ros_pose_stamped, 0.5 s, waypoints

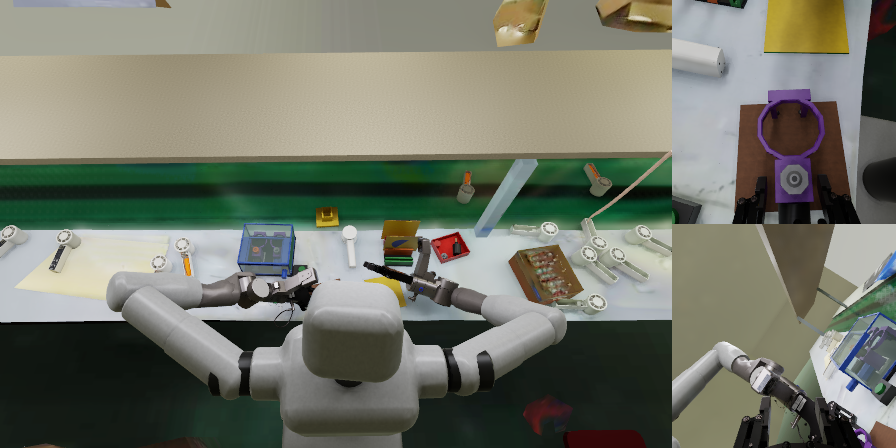R 351 -84 176, 22 93 29, 55 13 -83, 42. L 303 89 33, 17 -67 -73, -97 -24 0, 48. Camera -139 25 1234, 52 -1 -85, -1 -100 0
right_pose: {position: {x: 0.3507, y: -0.0843, z: 0.1757}, orientation: {x: -0.588, y: -0.089, z: -0.298, w: 0.747}}
right_gripper: {position: 0.0423}
left_pose: {position: {x: 0.3028, y: 0.0891, z: 0.0328}, orientation: {x: 0.732, y: -0.572, z: 0.292, w: 0.227}}
left_gripper: {position: 0.0477}

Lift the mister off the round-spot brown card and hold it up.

right_gripper: {position: 0.0419}
left_pose: {position: {x: 0.3035, y: 0.0841, z: 0.0267}, orientation: {x: 0.732, y: -0.572, z: 0.292, w: 0.228}}
left_gripper: {position: 0.0037}
